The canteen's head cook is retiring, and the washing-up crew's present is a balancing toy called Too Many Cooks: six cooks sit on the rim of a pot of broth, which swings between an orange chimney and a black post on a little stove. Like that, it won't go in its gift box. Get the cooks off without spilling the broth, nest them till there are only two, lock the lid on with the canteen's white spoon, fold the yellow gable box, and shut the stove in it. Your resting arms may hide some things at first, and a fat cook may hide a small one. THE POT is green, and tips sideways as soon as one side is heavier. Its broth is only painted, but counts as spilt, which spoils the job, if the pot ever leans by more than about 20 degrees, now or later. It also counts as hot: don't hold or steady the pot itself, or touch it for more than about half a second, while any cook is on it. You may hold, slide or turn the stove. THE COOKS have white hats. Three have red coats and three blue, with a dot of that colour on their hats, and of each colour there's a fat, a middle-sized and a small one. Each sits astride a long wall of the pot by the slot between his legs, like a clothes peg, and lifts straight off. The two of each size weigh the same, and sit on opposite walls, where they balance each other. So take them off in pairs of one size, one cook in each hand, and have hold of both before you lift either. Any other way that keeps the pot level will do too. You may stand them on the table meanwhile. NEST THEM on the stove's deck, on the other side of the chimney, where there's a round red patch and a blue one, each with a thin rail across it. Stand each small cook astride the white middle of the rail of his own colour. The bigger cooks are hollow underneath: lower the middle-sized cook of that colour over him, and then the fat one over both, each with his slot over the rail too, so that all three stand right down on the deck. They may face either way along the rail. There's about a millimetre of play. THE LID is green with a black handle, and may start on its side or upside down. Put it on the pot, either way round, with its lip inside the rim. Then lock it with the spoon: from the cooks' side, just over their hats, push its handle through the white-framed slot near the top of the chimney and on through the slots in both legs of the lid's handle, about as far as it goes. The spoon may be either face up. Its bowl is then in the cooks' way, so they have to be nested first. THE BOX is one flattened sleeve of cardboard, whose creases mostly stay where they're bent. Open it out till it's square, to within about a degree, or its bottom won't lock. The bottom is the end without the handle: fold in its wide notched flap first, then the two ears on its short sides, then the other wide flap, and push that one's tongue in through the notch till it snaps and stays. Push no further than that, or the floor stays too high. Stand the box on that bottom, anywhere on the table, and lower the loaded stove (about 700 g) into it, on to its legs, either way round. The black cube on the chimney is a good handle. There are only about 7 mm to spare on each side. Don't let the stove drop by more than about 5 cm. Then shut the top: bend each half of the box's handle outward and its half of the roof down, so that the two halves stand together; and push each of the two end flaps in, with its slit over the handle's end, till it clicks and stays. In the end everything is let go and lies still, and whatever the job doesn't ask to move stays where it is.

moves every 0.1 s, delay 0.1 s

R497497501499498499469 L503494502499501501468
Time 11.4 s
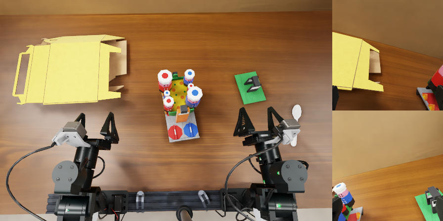C573 R565649299488500599594531512095 L451653294510507599594468492096

R494495502498496497469 L506487503498502502468
R489488503497492494485 L513473507498505504485
R484476503499489492500 L516454510502506506500
R483464503502487490500 L517450511503506508500
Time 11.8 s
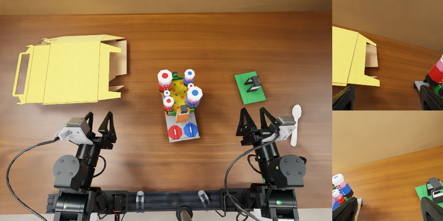C573 R563653300483510598594530513065 L455650296516514598594469489064

R478465504501484488500 L522458514499507510500
R474469505499481487500 L526464517496509512500
R478475503501484489500 L519474514497506509500
R476477503501483488500 L521481515497508510500
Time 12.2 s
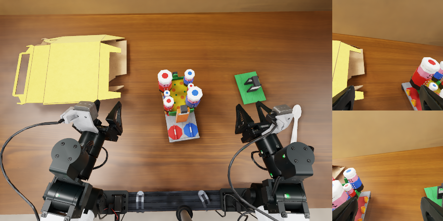C573 R558648302471519594594523525065 L464641301525522594595477480064

R474479503500481487500 L528485517496511511500
R477478503502483489500 L526486515496510509500
R475478503503481489500 L529488516496512510500
R472479503502480488500 L533488517496513510500
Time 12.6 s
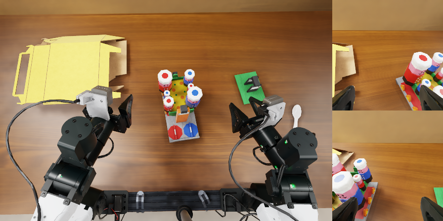C573 R553648303460528587592517536065 L472641305532534589595484472064

R474478504502482490500 L530486516498513509500
R475478504502482489500 L533488516497514509500
R475479505502481489500 L537489516496516510500
R478479505503483490500 L535485515498515508500
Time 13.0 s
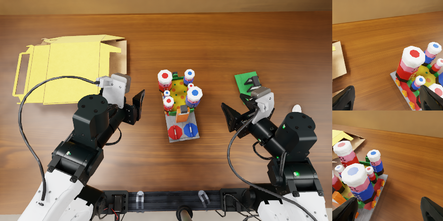C573 R547648304451538579587513548065 L480642311537545581592490463064

R477480505503482490500 L533495515497514508500
R475483505501480489500 L533504517496514508500
R477479506504482491500 L528505514496512507500
R479484507505483492500 L526511512497511506500
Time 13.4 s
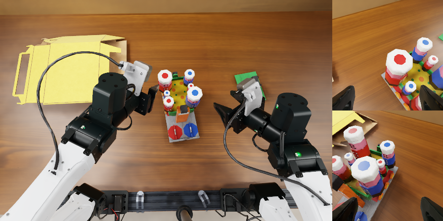C573 R540649306443551565578509562065 L490646317542557570587496451064

R481489505504485493500 L524511511498510505500
R482492505502486493500 L523513512498510505500
R484490505503487494500 L521509512499509503500
R485490506504488495500 L516498509502507501500
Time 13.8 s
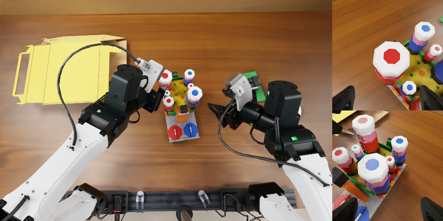C573 R537652307441558556572507569065 L495654319542565564584498446064

R485492505504489496500 L513490506504505499500
R486494505504489497500 L511485505505504498500
R488493505504491497500 L510486505504503498500
R488491505504491498500 L509486505504503498500
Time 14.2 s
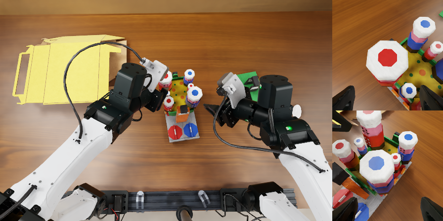C573 R535656307440562550567506574065 L496656320543566562583499444064

R488490504504491498500 L509486505504503498500
R489490505504492498500 L507489504503503498500
R489490505504492498500 L504495502
R490488505505493499500 L502499500
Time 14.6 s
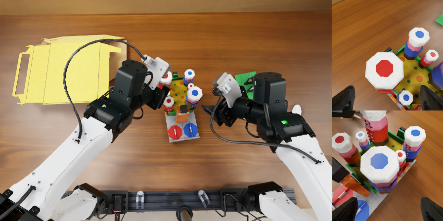C573 R533658307440566545563505577065 L498652321546563563581499442064

R491486505505494500500
R493485505506495501500
R493484505506496501500
R493484504505496501500
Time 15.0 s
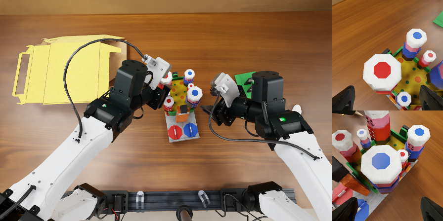C573 R533659308440566544562505578065 L498652321546563563581499441064

R493484504505496501500
R494487503504497501500
R496493501502498501500
R497497500
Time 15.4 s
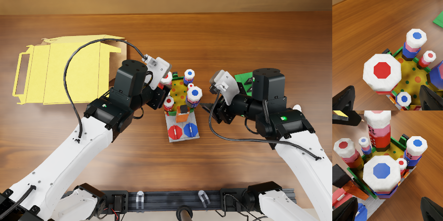C573 R531656309438564545560502580065 L498652321546563563581499441064

R498497500
R499498500
hold
hold
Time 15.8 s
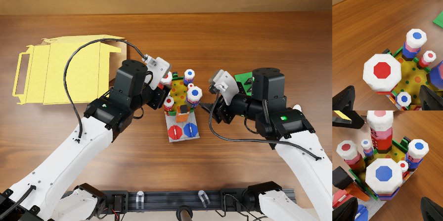C573 R531655309438564545560502580065 L498652321546563563581499441064

hold
R500505501499501500500 L501500503501499499500
R499509501499503500500 L501500507502499499500
R495513502498503500500 L502505510502499499500
R492520500496503500500 L503511512501500499500
R492525500495504500500 L504514510
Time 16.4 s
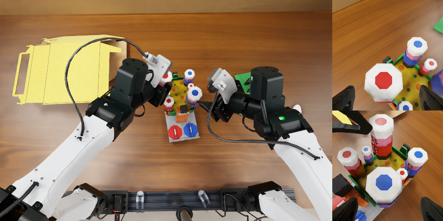C573 R528654310436561547558499581065 L500651325548558566581500441064

R493527500494504499500 L504517507
R498524498494505499500 L502513503
R499520500495504499500 L502512503498500502500
R499517500496503499500 L502510503
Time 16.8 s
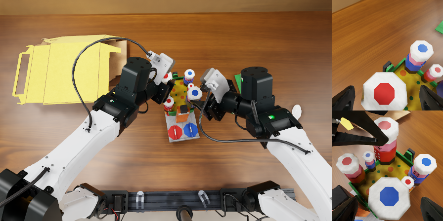C573 R525656311435560547558500581065 L502655327548559565580500441064

R498516501496503499500 L503510505
R498515502497502499500 L501505505
R498513503497502499500 L500502503
R498511503498502499500 L499499502
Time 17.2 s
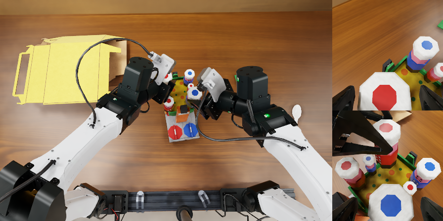C573 R522657313434560546558501582065 L502658328548561564580499441064

R498509503498502499500 L499499502
R500507502498503499500 L499499502
R503507502498503499500 L499499502
R504505502499504499500 L499499502
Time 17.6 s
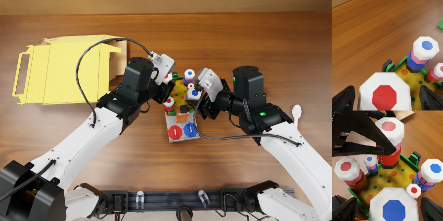C573 R521658313434560545557501582065 L502658328548560564580499441064

R504504502499504499500 L499499502
R504505502499504499500 L499499502
R503505501499503499500
R502505500
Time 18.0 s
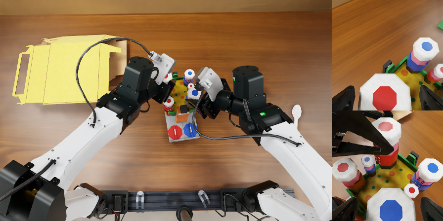C573 R521658314435560546559501581065 L502657328548560564580500441064

R502505498
R501505498
R501504497
R500504497
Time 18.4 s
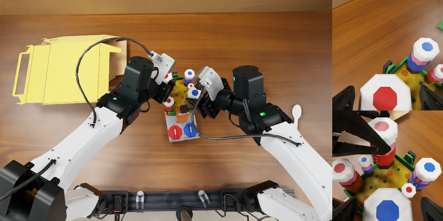C573 R522659314436561547560501580065 L502657328548560564580500441064

R500503498
R500502499
hold
hold
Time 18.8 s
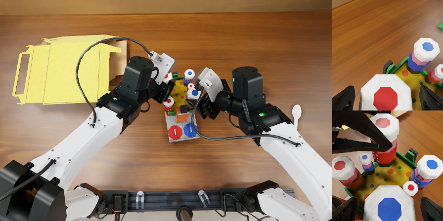C573 R522660313436561546560501580065 L502657328547560564581500441064

hold
hold
R500499500500499500476 L500500500500500500476
R500499500500500500476 L500500500500500500476
R500499500500500500488 L500500500500500500489
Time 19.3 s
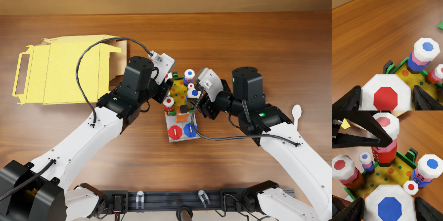C573 R522660313436561546560501580044 L502657328547560564581500441044

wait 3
R500495499501500501507 L500497499500500499506
R500492499502500501500 L500493499501500499500
R500488499503500501500 L500489499502500498500
R500485498504500502500 L500485498503500498500
R501478497507500503500 L499477497505500497500
R501472497509500503500 L499470497507500496500
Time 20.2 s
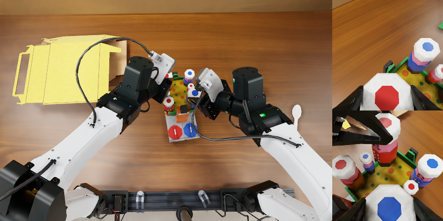C573 R522659313436561547560501580044 L502657328547560564581500441044

R502465495511500504490 L498458495510500495490
R502460493513500504490 L497451493511500494490
R505457493514501505490 L493448493512499493490
R509457493514502505490 L490448493512498493490
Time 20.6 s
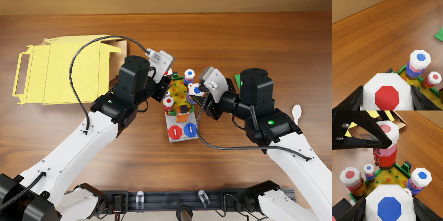C573 R523648311434552554560493580044 L501647327550552569581502441044

R518465500511505504490 L480457499510495495490
R527473506509509503490 L471465505508493496490
R535482513506512502490 L464478511505490497490
R539486515505513501490 L465485512504490498490
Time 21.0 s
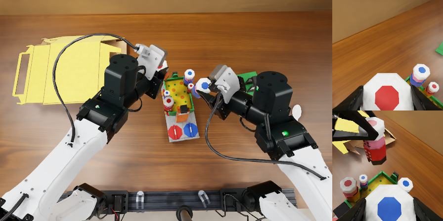C573 R527640312435545562564488576044 L496639328548545575584503445044

R531499518501506500490 L473500499500496500490
R520508519497498499490 L479514487497501501490
R511515521495491498490 L483526477494505502490
R505505517498491498490 L490526477493506501490
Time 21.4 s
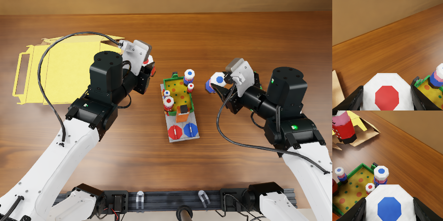C573 R538645318441549564571492570044 L487640330542547578587503451044

R505499518502491499490 L492529476493507501490
R507501520502491499490 L492530475493507500490
R510511523499491498490 L488536472492508501490
R508507518500492499490 L492528476493507500490
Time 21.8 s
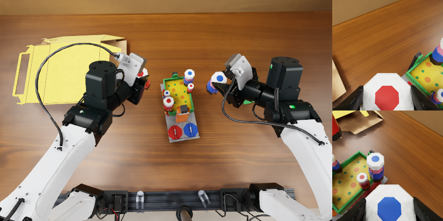C573 R540653323439556556566497575044 L482651325543554572585501448044

R506505517502493499490 L494529478494506500490
R506505517504493500490 L495531479495506499490
R507511519503494500490 L492539478494505499490
R506506516504495500490 L495529483496505499490
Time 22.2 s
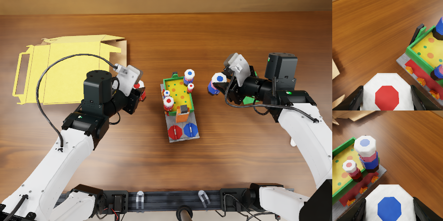C573 R542662326437560549562501579044 L479661320544560566584499445044

R503509510504496500490 L500527486497504499490
R501511506505496501490 L502526489498504498490
R502519501502497501490 L501530488497503498490
R502527494498498502490 L501529488496503498490
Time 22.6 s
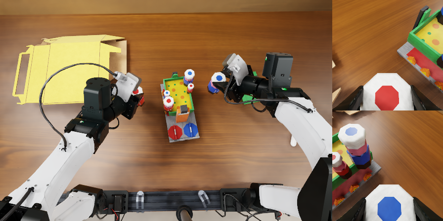C573 R543667329436560549560498580044 L478668318545561566583499444044

R502518495498498502490 L501520489496503498490
R501512498 L503516491498503498490
R500510500501499501490 L504513493499503498490
R500512499 L504515492498503498490
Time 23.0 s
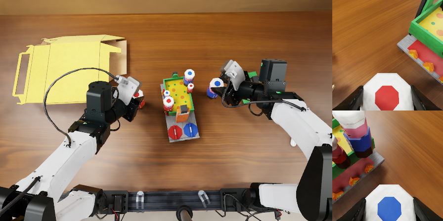C573 R543674328436561547559500580044 L478673318545561565583499444044

R500513498 L504515491498503498490
R501510499 L505513491498503498490
R501509500 L506511491499503498490
R500509500 L506510492499504498490
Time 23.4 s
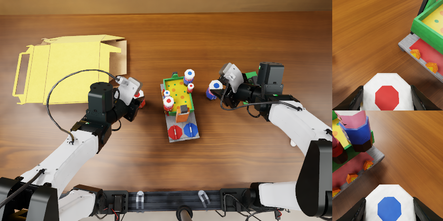C573 R543677327436561547559500580044 L478675319545560566582500443044

R499509500499500500490 L506510493499503498490
R500509499 L506510492498504498490
R501506500 L505508491498503498490
R500504500 L505507490498503498490
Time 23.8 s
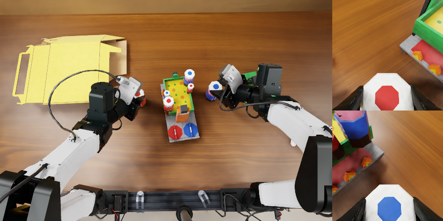C573 R543679327437562547560501580044 L478676320546559566582500443044

R500503500 L505506490498503498490
R500502500 L505506490498503498490
R500502500 L505507489498503498490
R500502500 L505505491498503498490
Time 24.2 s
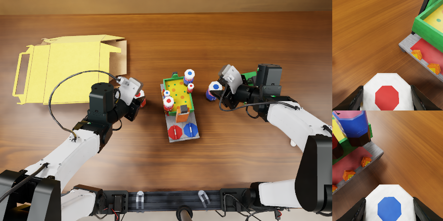C573 R543680327437562547560500580044 L478677319546560566582499443044

L504502494
L503499497
L501500498
hold
